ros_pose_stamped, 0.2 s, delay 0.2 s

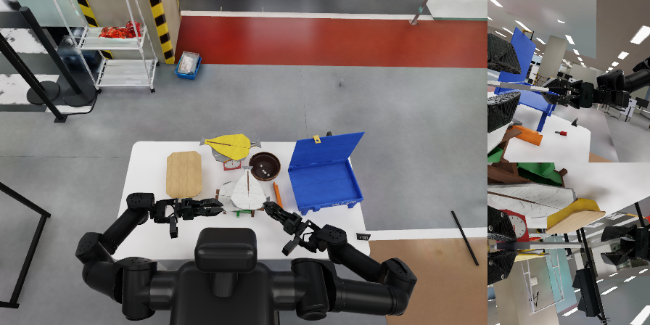R 376 -152 191, 64 76 -11, 24 -6 97, 9. L 357 38 211, 8 -100 0, -32 -3 -95, 25. Camera -88 -32 1374, 49 -2 -87, 0 -100 2
right_pose: {position: {x: 0.3765, y: -0.1522, z: 0.1905}, orientation: {x: 0.331, y: 0.668, z: 0.649, w: 0.155}}
right_gripper: {position: 0.0091}
left_pose: {position: {x: 0.3568, y: 0.0376, z: 0.2114}, orientation: {x: 0.145, y: -0.691, z: 0.703, w: 0.086}}
left_gripper: {position: 0.0249}

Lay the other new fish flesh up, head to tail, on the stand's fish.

right_pose: {position: {x: 0.4044, y: -0.1434, z: 0.1953}, orientation: {x: 0.252, y: 0.698, z: 0.668, w: 0.051}}
right_gripper: {position: 0.0000}
left_gripper: {position: 0.0257}
